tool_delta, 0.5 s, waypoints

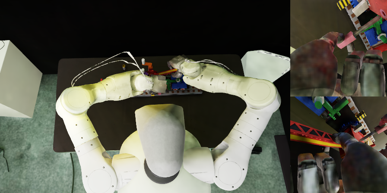R 132 1117 523, -18 98 2, 13 4 -99, 14, tips -28 -86 195, -26 -105 196, -15 -76 99, 4 -80 92, 22 -87 79. L 60 1135 414, 0 98 17, 98 -3 21, 14, tips -31 93 191, -30 114 191, -12 79 97, 5 80 91, 24 86 80. Camera 1301, -1 95 32, 100 1 0

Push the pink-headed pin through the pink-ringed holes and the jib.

R500500500500500500486t500500500m500500500r500500500 L505500501500499501487t500499500i500499500m500500500
